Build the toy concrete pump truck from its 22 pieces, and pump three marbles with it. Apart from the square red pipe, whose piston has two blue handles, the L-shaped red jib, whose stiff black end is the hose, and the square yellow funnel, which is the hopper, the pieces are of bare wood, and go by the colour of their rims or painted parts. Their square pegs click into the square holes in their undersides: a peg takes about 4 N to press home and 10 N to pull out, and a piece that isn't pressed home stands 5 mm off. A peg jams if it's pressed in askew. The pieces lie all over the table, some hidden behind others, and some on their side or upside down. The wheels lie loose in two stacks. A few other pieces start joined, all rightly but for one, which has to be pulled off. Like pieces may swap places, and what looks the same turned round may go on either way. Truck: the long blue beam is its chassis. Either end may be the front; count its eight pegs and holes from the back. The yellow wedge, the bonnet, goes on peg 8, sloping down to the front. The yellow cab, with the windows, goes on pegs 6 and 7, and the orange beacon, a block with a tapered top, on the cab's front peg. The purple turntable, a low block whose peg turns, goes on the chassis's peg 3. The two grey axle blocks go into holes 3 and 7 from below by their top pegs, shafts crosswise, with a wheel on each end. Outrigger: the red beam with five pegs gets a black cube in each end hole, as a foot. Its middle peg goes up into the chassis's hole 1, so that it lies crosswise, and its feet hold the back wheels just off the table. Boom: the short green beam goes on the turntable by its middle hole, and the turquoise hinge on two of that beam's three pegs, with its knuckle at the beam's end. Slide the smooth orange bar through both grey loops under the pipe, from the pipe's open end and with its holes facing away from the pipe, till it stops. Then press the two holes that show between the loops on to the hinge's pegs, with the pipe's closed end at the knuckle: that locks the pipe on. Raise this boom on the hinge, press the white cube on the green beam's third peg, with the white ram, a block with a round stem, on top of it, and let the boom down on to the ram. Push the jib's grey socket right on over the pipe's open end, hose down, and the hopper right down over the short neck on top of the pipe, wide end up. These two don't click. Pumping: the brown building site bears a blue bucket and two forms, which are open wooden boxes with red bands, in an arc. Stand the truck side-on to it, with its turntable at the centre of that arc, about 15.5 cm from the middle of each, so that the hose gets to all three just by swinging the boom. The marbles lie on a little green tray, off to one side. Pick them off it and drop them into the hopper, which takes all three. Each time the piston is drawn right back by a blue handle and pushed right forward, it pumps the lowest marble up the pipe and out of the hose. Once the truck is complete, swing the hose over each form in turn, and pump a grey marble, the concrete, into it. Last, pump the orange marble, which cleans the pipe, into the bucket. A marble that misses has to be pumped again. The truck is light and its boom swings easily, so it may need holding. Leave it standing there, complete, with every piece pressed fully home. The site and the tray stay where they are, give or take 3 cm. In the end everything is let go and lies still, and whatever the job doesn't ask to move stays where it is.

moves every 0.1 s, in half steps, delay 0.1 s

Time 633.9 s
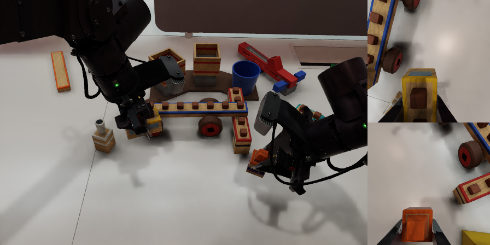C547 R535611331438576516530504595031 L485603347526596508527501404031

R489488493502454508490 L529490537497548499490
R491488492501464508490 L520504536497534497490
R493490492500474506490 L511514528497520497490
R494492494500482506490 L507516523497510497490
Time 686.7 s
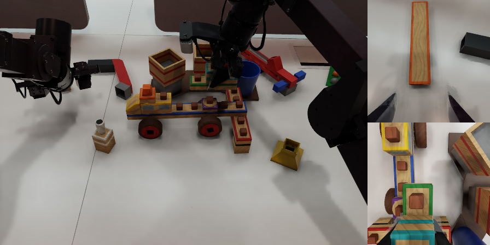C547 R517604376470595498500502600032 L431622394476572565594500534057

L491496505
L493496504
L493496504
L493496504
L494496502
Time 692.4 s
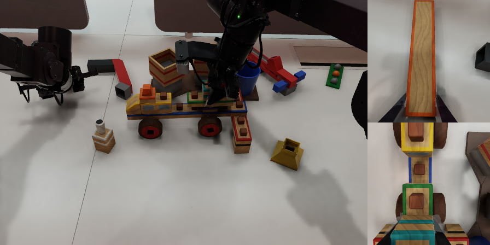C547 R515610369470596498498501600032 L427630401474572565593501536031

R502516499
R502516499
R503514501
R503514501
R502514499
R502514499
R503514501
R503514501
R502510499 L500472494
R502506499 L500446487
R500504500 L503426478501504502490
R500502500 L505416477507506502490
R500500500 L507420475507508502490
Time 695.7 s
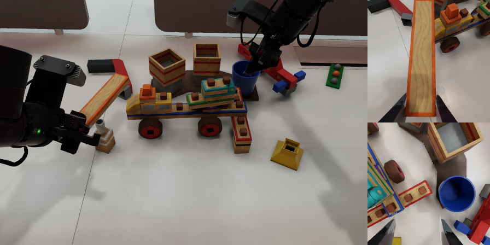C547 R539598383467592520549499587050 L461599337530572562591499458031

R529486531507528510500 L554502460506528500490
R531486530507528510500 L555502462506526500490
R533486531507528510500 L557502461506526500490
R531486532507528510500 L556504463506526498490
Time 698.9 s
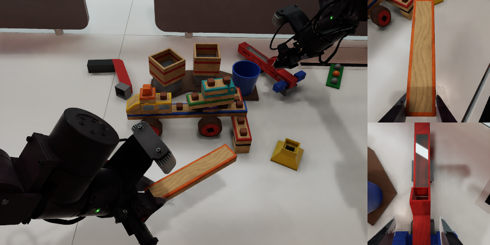C547 R563615407470585542583502555050 L493605311558571540556500417031

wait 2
R494516508
R490530516503500501500
R489534518
R488526516
R490520514
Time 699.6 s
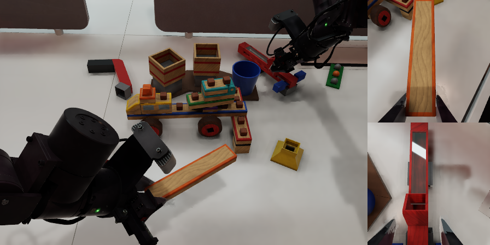C547 R562621410470585543583501556050 L493605311558571540556500417031

R492514513503500501500
R494508508
R494508508
R494512506
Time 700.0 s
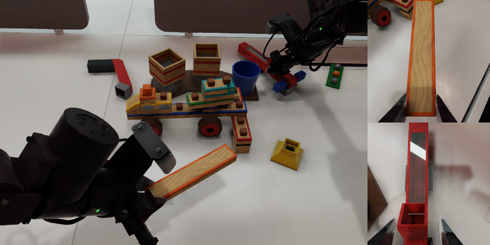C547 R561623412469584544583501556050 L493605311558571540556500417031

R492516507
R492512509
R494506506
R497502503
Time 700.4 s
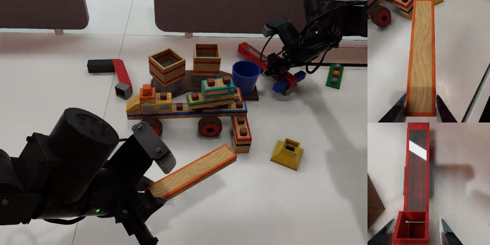C547 R560625413469585543582501557050 L493605311558571540556500417031

R499500503502502499460
R499500503502502499460
R498500501500502500464
R500498500500502500477
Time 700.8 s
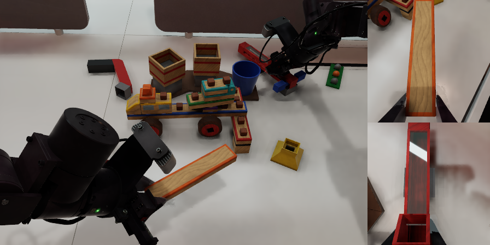C547 R560625413469584544583501556024 L493605311558571540556500417031

R500498500499500498477
R500498500499500498477
hold
hold
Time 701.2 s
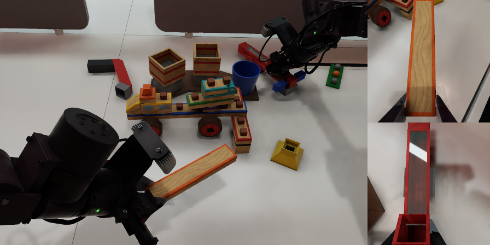C547 R560625413470585544583501556024 L493605311558571540556500417031

hold
hold
R503472497
R506446494
R517414474500494500490
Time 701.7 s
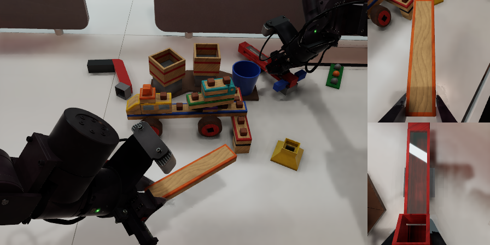C547 R560623412470585542583501556024 L493605311558571540556500417031

R526392456503488501490
R531412444501480502490
R528446437498476501490
R525472427494472500490
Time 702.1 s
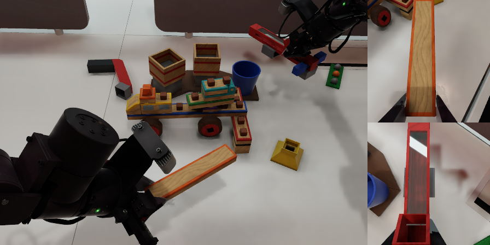C547 R567606404466585541578501563024 L493605311558571540556500417031

R512482452496480501490
R506480452501474502490
R509482436501468502490
R508480439501470504490
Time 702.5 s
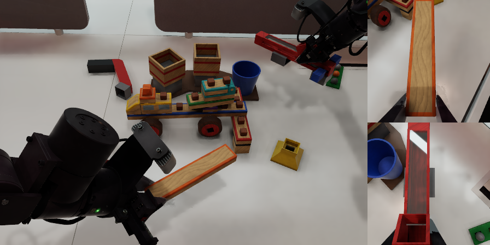C547 R570603393461586533567502574024 L493605311558571540556500417031

R507480437501466504490
R504486427501460502490
R498490442499468503490
R498488442501466504490
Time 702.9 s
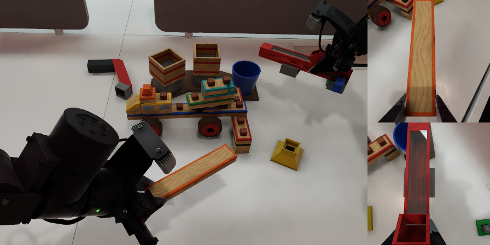C547 R572601381455586524549502587024 L493605311558571540556500417031

R501488430501460504490
R499490444499470504490
R492490448499468504490
R486492442500462506490
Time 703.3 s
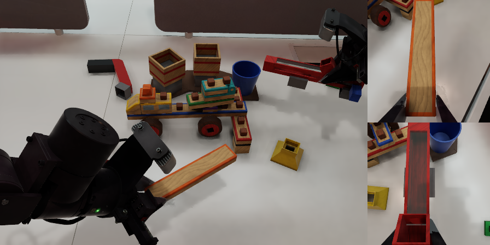C547 R573600373452586516534501594024 L493605311558571540556500417031

R477490434498454507490
R472492438497454505490
R465492444499454504490
R461492449499452504490
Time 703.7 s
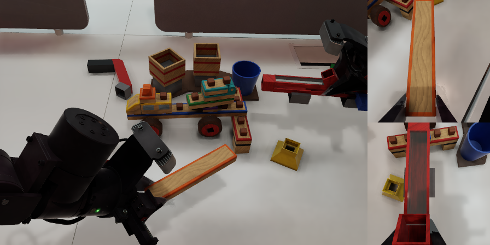C547 R569598362448586500502502600024 L493605311558571540556500417031

R456492455499452504490
R455496458497454505490
R455502458495454504490
R455502458494454502490
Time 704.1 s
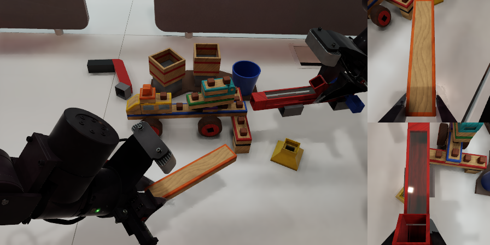C547 R562598356449585487477501597024 L493605311558571540556500417031

R451502457496454501490
R453502456494458502490
R469500468494472502490
R476502470494484500490
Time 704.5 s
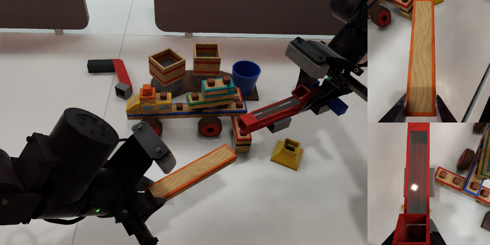C547 R553598351454585474452500588024 L493605311558571540556500417031

R476502470496490499490
R472502471496492499490
R476498476496496501490
R483498480496498501490
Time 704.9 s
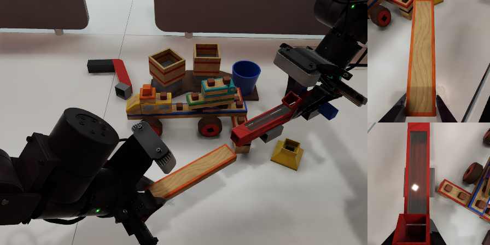C547 R548599347456585472447501585024 L493605311558571540556500417031

R486498481496498501490
R486498481496496501490
R486498481494496502490
R488498481
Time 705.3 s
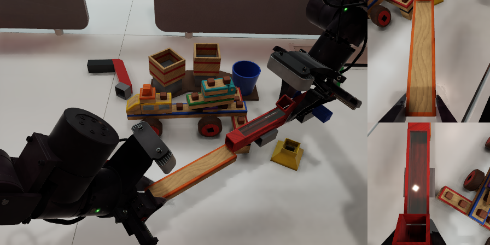C547 R546599346456585471445501584024 L493605311558571540556500417031

R488498483
R493498485
R496496489
R498496488
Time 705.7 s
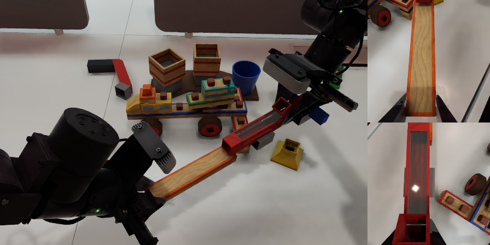C547 R545599345457585470444501583024 L493605311558571540556500417031

R497496490
R497496490
R499496490
R497496490
R498496492
R499498496
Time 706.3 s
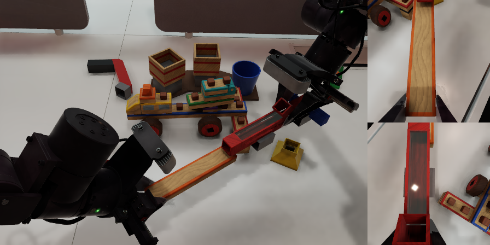C547 R545599344456584469445502583024 L493605311558571540556500417031

hold
hold
hold
L506498505
L511496507
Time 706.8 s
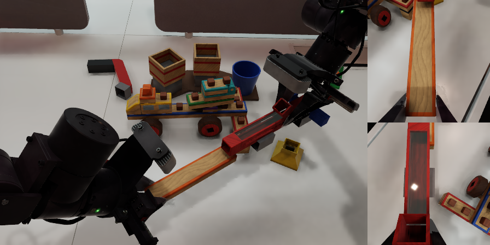C547 R545599344456584469445502583024 L493605311558571539556500417031

L518494511502502499490
L520492510
L518492509
L511494507
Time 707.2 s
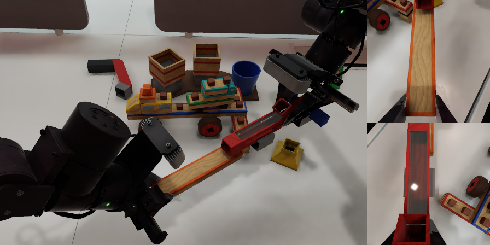C547 R545599344456584469445502583024 L496604313558571539556500417031

L511496507503500501490
L513496507
L513494508
L513494508504500499490
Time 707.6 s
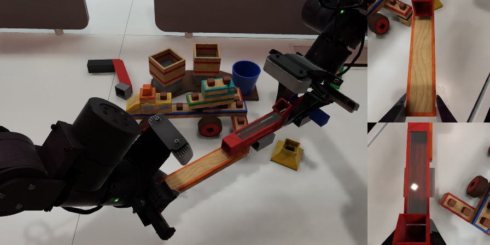C547 R545599344456584469445502583024 L498604314558571539555501417031

L508496506
L503496503
hold
hold
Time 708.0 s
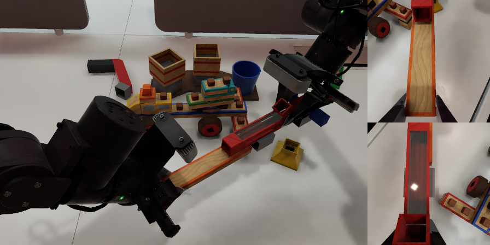C547 R545599344456584469445502583024 L499603315558571540555502417031

L503496503
L508494504503500497490
L508496506
L508498506
L511498507
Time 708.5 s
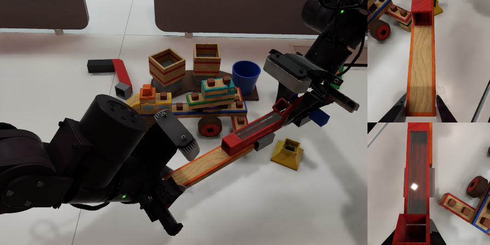C547 R545599344456584469445502584024 L500603316559570541556502417031

L511498507
L513498507
L513498508
L513498508
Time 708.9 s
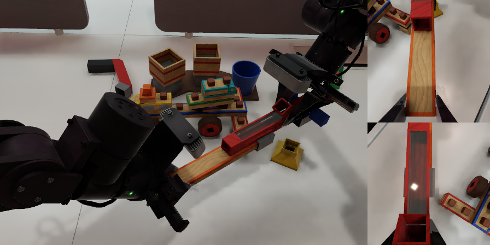C547 R545599344456584469445502584024 L502603317559570541555502417031

L511498509
L511496509
R494498495 L514496510
R492496496 L511494507
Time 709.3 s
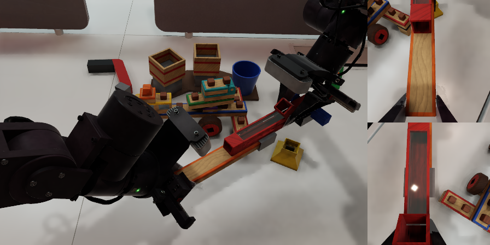C547 R546599345457585470445502584024 L504604318558571540555502417031

R492496494 L508490506
R491496492 L508488506
R492496494 L508490506
R492496494 L508490506
R492496494 L500500500500500500490
R492496494
R492496494
R492496496
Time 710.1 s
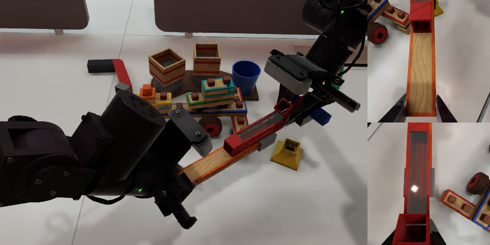C547 R546599344458585470445502583024 L504604318557572540555502417031

R494496495
R495496497
R495496497
R495496497 L500498500
R495496497 L499496498
R495496497 L497496499
R497496499 L497496499501498497490
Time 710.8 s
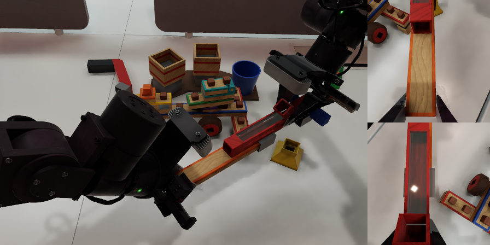C547 R545599344457585469445502583024 L504604317557572540555501417031

hold
hold
R503502503 L503500503
R503502503 L504500505
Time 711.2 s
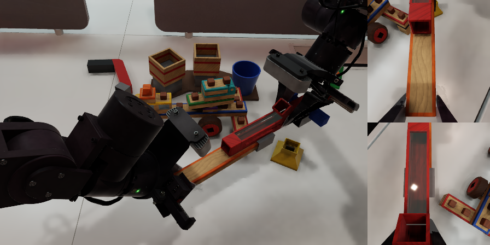C547 R545598343455584468445502584024 L503604317558571540556501417031

R503502503 L508500506
L511500507
L511498509
L511496509
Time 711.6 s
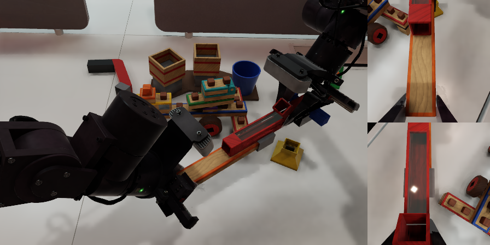C547 R545599344456584469445502584024 L505604318557572540556501417031

L513496508
L514494510
L514494510
L516492510
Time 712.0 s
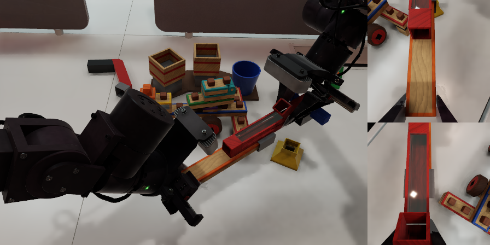C547 R545599344456584469445502584024 L506605319557572540556501417031

L516490512
L516488512
L516490512
L517490514
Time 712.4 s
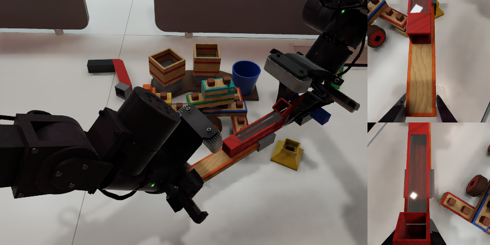C547 R545599344456584469445502584024 L507605320556573539556501417031

L514488510
L511488507
L510488505
L508488506
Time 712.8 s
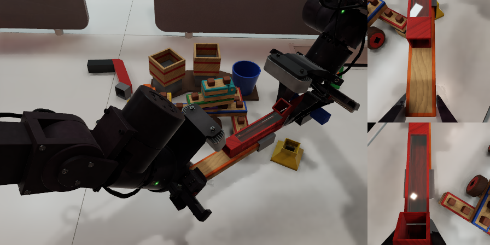C547 R545599344456584469445502584024 L508605320556573539556501417031

L508488506
L508488506
L508488506
L508490506
L506490506
L506490505
L506490505
L511492507
L516490510
L516492512
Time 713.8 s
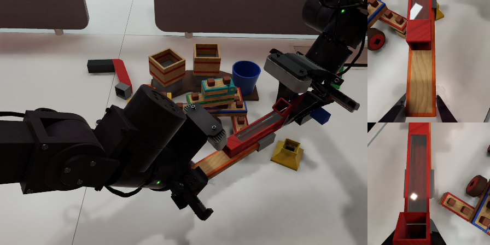C547 R544598343454583468445502584024 L510604322558571541556502417031

R508506504 L511502507
R513510508506498492490 L505512503495500506490
R513510508506498492490 L503514501495500506490
R513508508504498492490 L500514500495500506490
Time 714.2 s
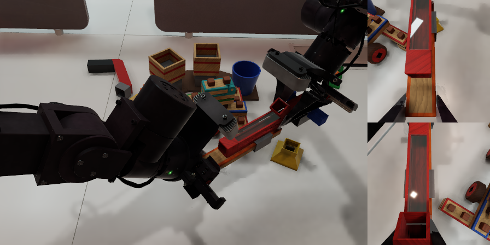C547 R543598343454582468445502584024 L514602324559569542556502417031

R511508507505498494490 L503512501495500506490
R508506504 L504512501495500506490
R503504501 L504512501495500506490
L505508503
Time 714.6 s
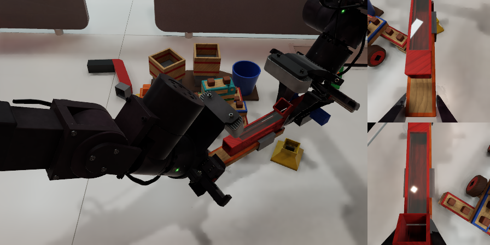C547 R545599344456584469445502583024 L516603325559569541556502417031

L503510501495500504490
L503512501495500506490
L504512501495500506490
L503512501495500506490
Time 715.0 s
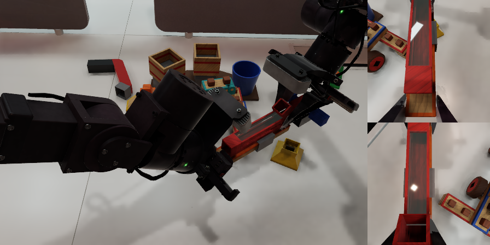C547 R545599344456584469445502583024 L519603327559569541556502417031

L503512501495500506490
R495498497 L503510501495500504490
R492496494 L505510503
R497498499 L504512501495500506490
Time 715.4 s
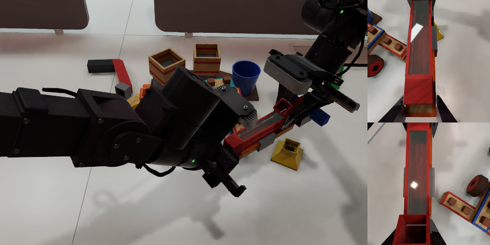C547 R545599344457585469444502583024 L521603329559569541556502417031

L504512501495500506490
L497512499495500506490
L492514494495500506490
L489514493495500506490
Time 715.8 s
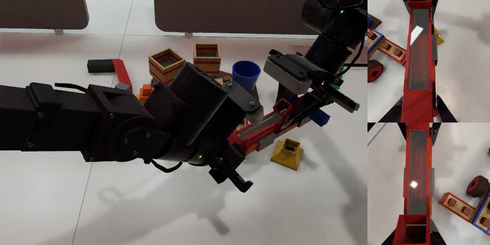C547 R545599344457584469444502583024 L523602330559569541556502417031

L489514493495500506490
L489514493495500506490
L489514493495500506490
L489514493495500506490
L491514492495500506490
L491514492495500506490
L489512493495500506490
L491512492495500506490
L492512494495500506490
L492512496
L494512495
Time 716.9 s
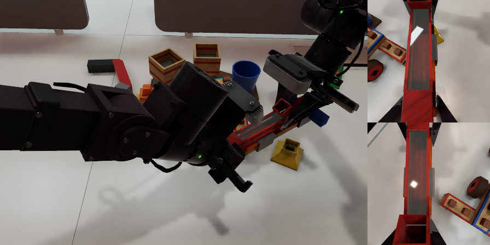C547 R545599344456584468444502583024 L522602330559569541556502417031

L494510495
L494510495
L494510495
L494510495
L500500500500500500490
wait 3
L503502501
L505502503
L508500506
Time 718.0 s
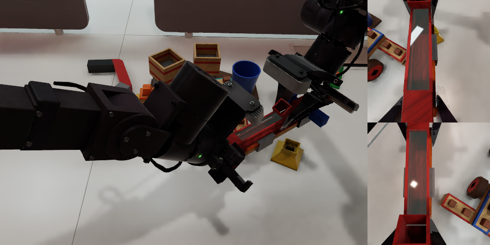C547 R545599344456584469444502583024 L523602330559570541556502417031

L513500508
L516498510
R495496497 L516496512
R492496496 L519492513
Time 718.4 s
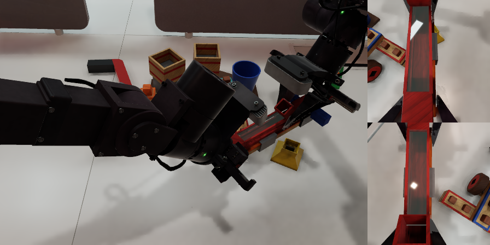C547 R546599344458585470444502583024 L524604330557572540556502417031

R492494494 L521490514505500494490
R492494494 L524488516505500494490
R492494494 L524484517506500492490
R492496494 L527480519506500492490
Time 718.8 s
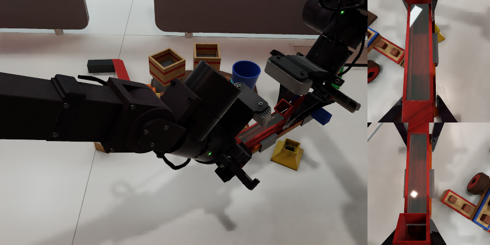C547 R546599344458585469444502583024 L525605331556573539556502417031

R492496496 L529478518507500489490
R494496495 L529476520507500489490
R494496495 L533474523509498489490
R494496495 L532470521508500487490
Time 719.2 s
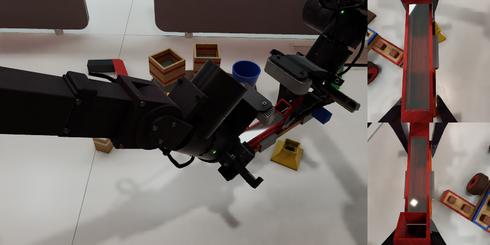C547 R546599344457585470445502583024 L526606332554575538556502417031

R494498495 L529468518510500486490
L524468516510500486490
L524470516510500486490
L524468516510500486490
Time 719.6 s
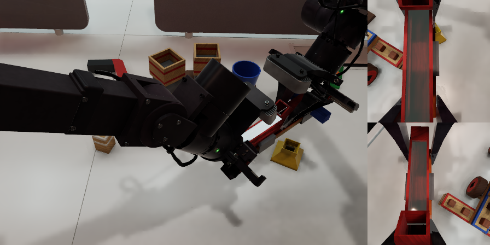C547 R545598344456584469445502583024 L527606333555574539556502417031

L524468516510500486490
L521470514508500487490
R504504501 L519472513508500487490
R507504502 L516476510507500489490
R513508507502500493490 L508484506505500494490
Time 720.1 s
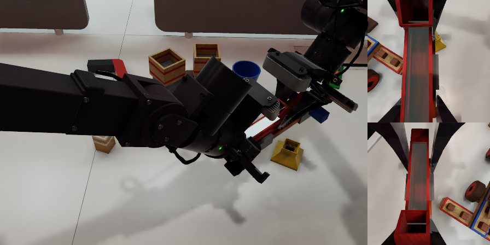C547 R543597343453582468445501583024 L529604334557571541556502417031

R513510507501500491490 L505488503
R513510507501500491490 L505490503
R513510507502500493490 L505490503
R510510505502500493490 L505492503
